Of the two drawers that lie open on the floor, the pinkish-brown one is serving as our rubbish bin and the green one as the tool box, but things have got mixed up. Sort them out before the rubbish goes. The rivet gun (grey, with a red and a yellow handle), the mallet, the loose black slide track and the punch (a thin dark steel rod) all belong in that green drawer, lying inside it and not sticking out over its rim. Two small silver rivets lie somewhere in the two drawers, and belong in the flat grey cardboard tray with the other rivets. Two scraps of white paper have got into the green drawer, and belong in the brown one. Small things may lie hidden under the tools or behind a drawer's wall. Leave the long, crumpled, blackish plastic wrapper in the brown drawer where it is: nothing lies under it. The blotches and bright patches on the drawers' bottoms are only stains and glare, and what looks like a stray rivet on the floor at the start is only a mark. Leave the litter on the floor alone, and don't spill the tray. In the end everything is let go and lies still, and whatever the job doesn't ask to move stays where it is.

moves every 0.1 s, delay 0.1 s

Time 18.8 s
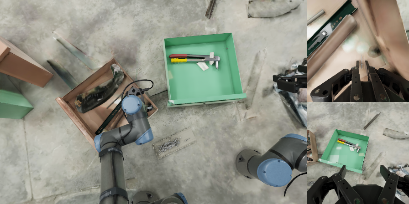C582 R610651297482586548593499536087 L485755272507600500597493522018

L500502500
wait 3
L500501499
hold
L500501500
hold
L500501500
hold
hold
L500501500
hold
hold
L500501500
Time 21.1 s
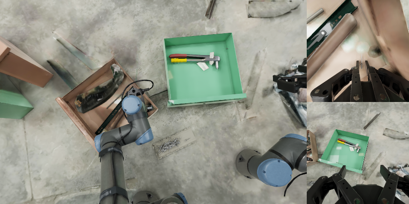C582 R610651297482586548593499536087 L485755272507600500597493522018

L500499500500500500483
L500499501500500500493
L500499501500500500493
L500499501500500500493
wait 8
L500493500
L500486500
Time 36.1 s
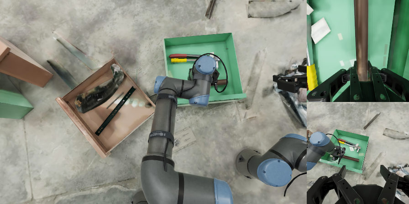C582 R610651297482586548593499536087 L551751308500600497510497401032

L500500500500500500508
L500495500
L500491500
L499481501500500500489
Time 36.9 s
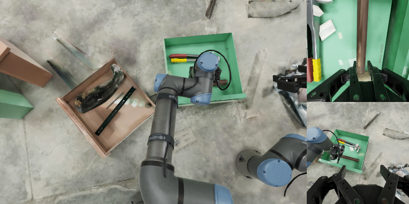C582 R610651297482586548593499536087 L551744308500600497525497403032

L500500500500436502500
L499500500500459501500
L500500500500483500500
hold
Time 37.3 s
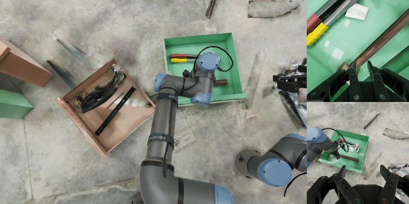C582 R610651297482586548593499536087 L551744308500600497580498440032

hold
L502499507501498500500
L511499525503493500500
L524500549506487500500
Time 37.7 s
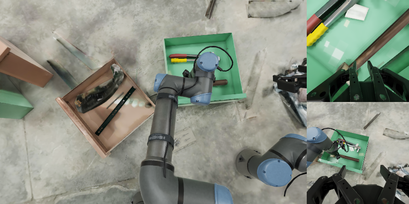C582 R610651297482586548593499536087 L552743309501600498580498441032

L537503568509481500500
L546505577510477499500
L551506579511475497500
L552507572511476495500
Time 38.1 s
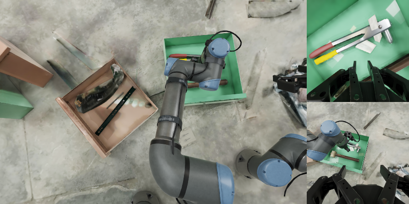C582 R610651297482586548593499536087 L565744333501600509592503462032

L548509559510478495500
L540508545508482495500
L526506527505488497500
L512504512502495498500
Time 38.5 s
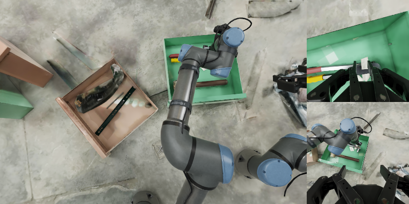C582 R610651297482586548593499536087 L581746354503598521599500487032

L503502502
hold
hold
hold
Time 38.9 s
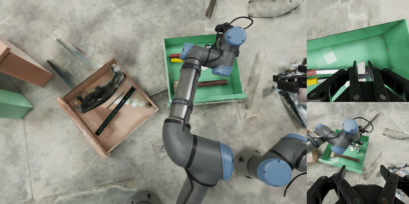C582 R610651297482586548593499536087 L583747356503597522599499489032

hold
L500504500
L500512499
L500516498
L500513498
L500505499
hold
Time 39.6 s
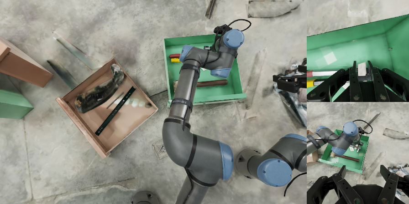C582 R610651297482586548593499536087 L583751355503597522599499490032

hold
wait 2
L500501500500500500468
L500500500500500500468
L500500500500500500470
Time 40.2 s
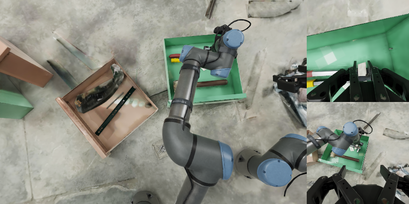C582 R610651297482586548593499536087 L583751355503597522599499490026

L500500500500500500479
L500500500500500500479
L500500500500500500479
L500496500
L500491500
L500481500
L501472501
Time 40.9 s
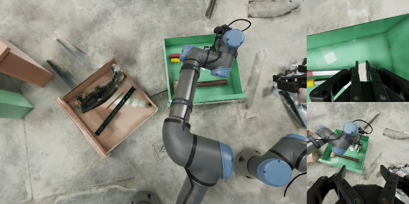C582 R610651297482586548593499536087 L583749355503598522599499490021

L501478501
L500488501
L500496500
L500497500
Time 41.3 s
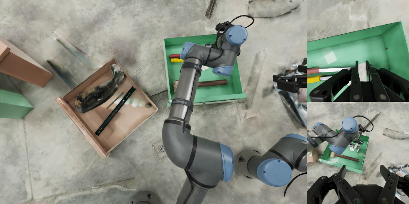C582 R610651297482586548593499536087 L583744355503597522599499489021

hold
hold
L496497500
L483492500
L463485499500502501490
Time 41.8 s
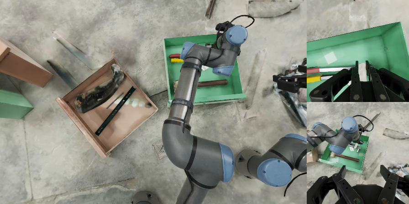C582 R610651297482586548593499536087 L582743355503597522599499489021

L442478496500503501490
L426473490499504501490
L413470482499504500490
L404468472499505501490
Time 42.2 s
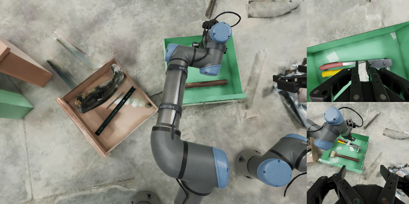C582 R610651297482586548593499536087 L561736353503598521599500486021

L399469462500505501490
L399471451500505501490
L402475441500505500490
L409479432500506500490
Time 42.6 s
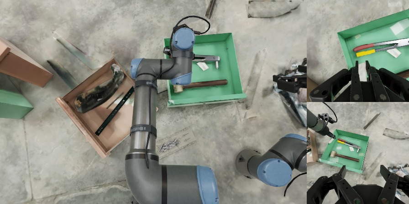C582 R610651297482586548593499536087 L525725338503598520598501480021

L418485427501506500490
L429490424501506500490
L441495424501505500490
L453499428501504500490
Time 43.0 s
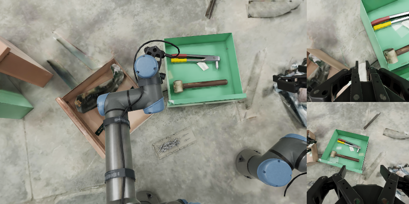C582 R610651297482586548593499536087 L496720311505598520596501472021

L464503436501504501490
L474504447501503501490
L483504460501503501490
L490503476
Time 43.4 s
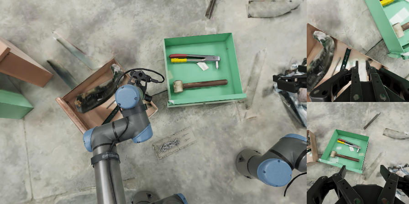C582 R610651297482586548593499536087 L483721289505598521595502468021

L496502490
L499500498
hold
hold
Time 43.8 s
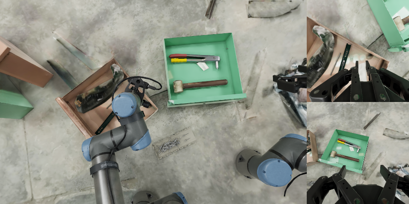C582 R610651297482586548593499536087 L482721284505598522594502467021

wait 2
L499510501
L498534504
L498562505
L499579502
L501575497
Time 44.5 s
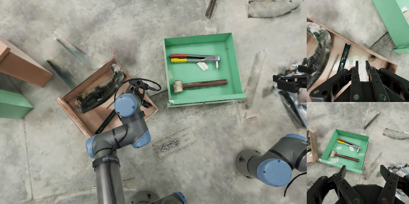C582 R610651297482586548593499536087 L481735286505597522594502467021

L502554495
L501526496
L500507499
hold
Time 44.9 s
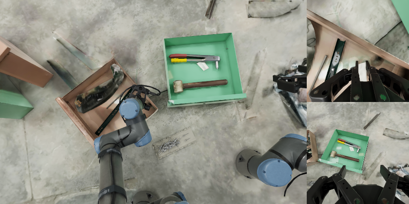C582 R610651297482586548593499536087 L482752284505598522594502467021

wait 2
L500502500
L500505500
L500506500
L500506500
L500504500500500499514
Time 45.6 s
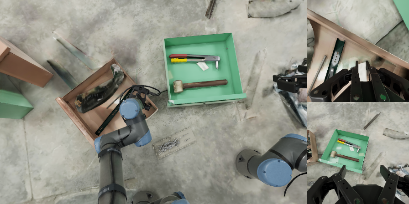C582 R610651297482586548593499536087 L482754285505597522594502467021

L500502500500500499514
L500501499500500499514
L500500499499500500507
L500496499
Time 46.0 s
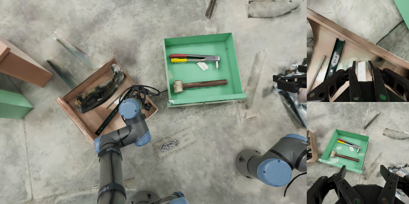C582 R610651297482586548593499536087 L482754285506597522594501467035

L500491500
L500482500
L500475501
L500466501501500500489
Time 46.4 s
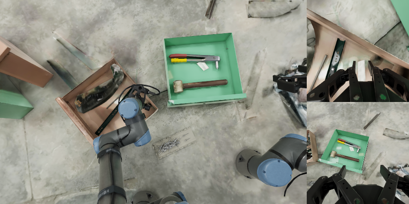C582 R610651297482586548593499536087 L482751284506598521594501467035

L500462501501500500489
L500474500502523505489
L499488500503546510500
L500500500502540509500
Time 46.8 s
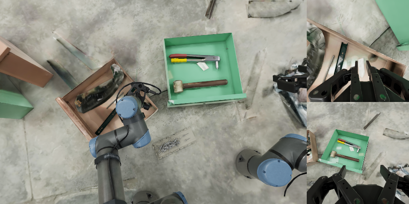C582 R610651297482586548593499536087 L482740284506597521588505453024

L500500500501517504500
hold
hold
hold
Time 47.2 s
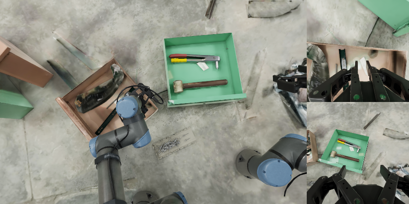C582 R610651297482586548593499536087 L482740284506598521574510433024

L476508503496500502500
L424525506487501507500
L378541503478502510500
L386540496478503508500
L439523494487502503500
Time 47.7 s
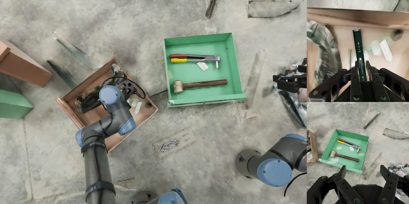C582 R610651297482586548593499536087 L454749285498600504572504431024

L483507497496501500500
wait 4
L500500500
L500501500500499501500
L499502500
L499502500
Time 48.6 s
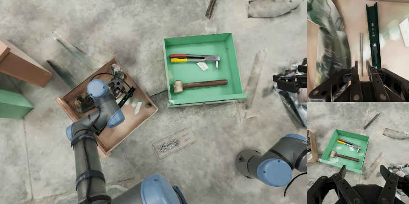C582 R610651297482586548593499536087 L444753284496600497572501430024

L500503500
L500503500
L500504500
L500503499
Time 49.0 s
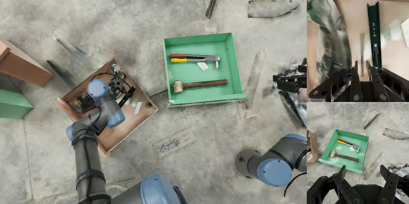C582 R610651297482586548593499536087 L444753284496600497572501430024

L500503499
L500502499
hold
L500502500
L500502500
hold
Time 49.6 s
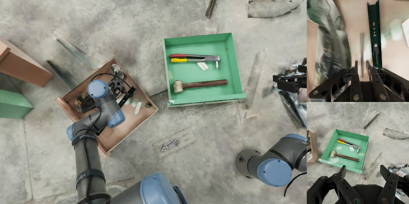C582 R610651297482586548593499536087 L444754284496600497572501430024

hold
L500501500
hold
L500501500
L500501500
hold
L500501500
hold
L500501500
hold
L500500500
hold
L500499500
L501498500
L501497500
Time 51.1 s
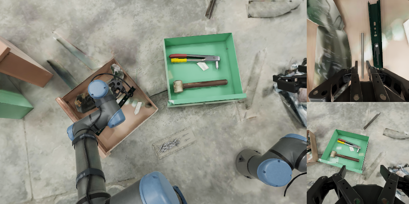C582 R610651297482586548593499536087 L443755284496600497572501430024

L500497500
L500497501
L500498501500500500476
L500498501500500500476
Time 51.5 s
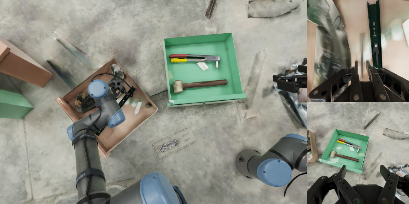C582 R610651297482586548593499536087 L444755284496600497572500430023

L500498501500500500478
L500499501501500500494
L500499501501500500494
L500499500500500500494
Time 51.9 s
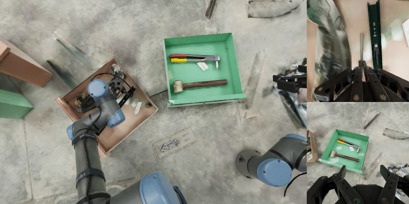C582 R610651297482586548593499536087 L444754285496600497572501430006

hold
hold
hold
hold
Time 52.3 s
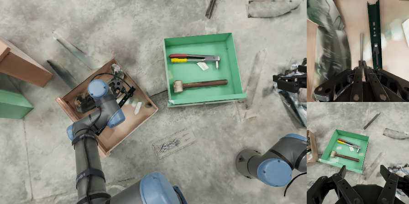C582 R610651297482586548593499536087 L444754284496600497572500430006

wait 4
L500493500
L500487500
L500472500
L500463500
L500449500
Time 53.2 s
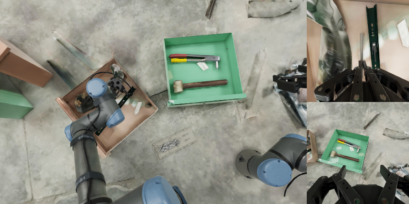C582 R610651297482586548593499536087 L444748284496600496572500430006

L500444500
L500439500
L500439500
L500461500
